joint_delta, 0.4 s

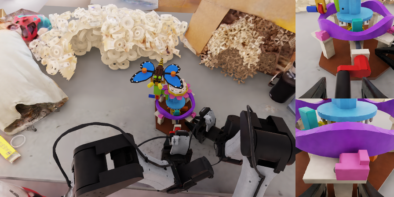R joints -6 122 37 59 -58 -22, 404 -130 35, 57 79 -23, 81 -59 0, 36. L joints -67 114 53 8 -68 -47, 294 -60 70, 94 16 -29, 15 -99 -6, 42. Camera -66 -12 752, 62 8 -78, 13 -99 0

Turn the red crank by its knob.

R481490490486482481499 L490504502480498483501
